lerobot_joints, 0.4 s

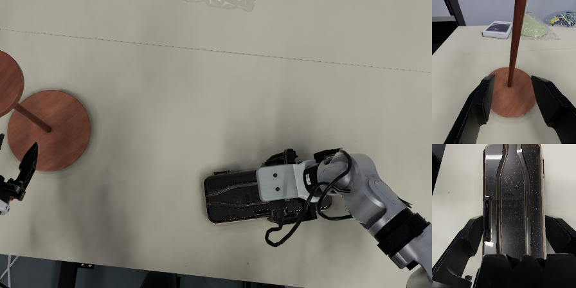R joints -60 -49 61 5 20 16 60, 253 -45 21, -16 57 -81, 96 27 -1, 80. L joints 18 51 33 -4 -49 14 -30, 266 352 104, 95 -13 -28, -13 -99 1, 49. Camera 146 30 833, 21 3 -98, 13 -99 0
{"right_j1.pos": -60.2, "right_j2.pos": -49.3, "right_j3.pos": 61.1, "right_j4.pos": 4.5, "right_j5.pos": 19.6, "right_j6.pos": 16.4, "right_j7.pos": 60.0, "right_grip.pos": 96, "left_j1.pos": 18.4, "left_j2.pos": 51.1, "left_j3.pos": 33.0, "left_j4.pos": -3.8, "left_j5.pos": -49.5, "left_j6.pos": 13.7, "left_j7.pos": -29.5, "left_grip.pos": 59}

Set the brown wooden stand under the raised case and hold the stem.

{"right_j1.pos": -60.0, "right_j2.pos": -49.3, "right_j3.pos": 61.3, "right_j4.pos": 4.2, "right_j5.pos": 19.4, "right_j6.pos": 17.0, "right_j7.pos": 60.0, "right_grip.pos": 100, "left_j1.pos": 18.4, "left_j2.pos": 51.1, "left_j3.pos": 33.0, "left_j4.pos": -3.8, "left_j5.pos": -49.5, "left_j6.pos": 13.7, "left_j7.pos": -29.5, "left_grip.pos": 60}
